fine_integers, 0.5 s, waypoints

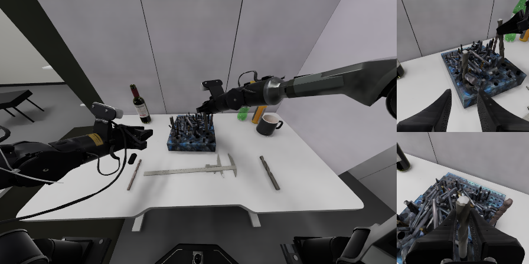R 466 -43 184, 69 41 -59, 48 -88 -4, 16. L 293 169 202, 82 -38 -43, -43 -90 0, 32. Camera 17 -11 456, 73 0 -68, 0 -100 0
46551,-4314,18404,-25128,-6162,-12581,1571,29279,16916,20166,24196,-5464,15252,3166

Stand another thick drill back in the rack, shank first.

47035,-3436,18545,-24600,-6148,-13159,0,29284,16930,20172,24196,-5471,15256,3182
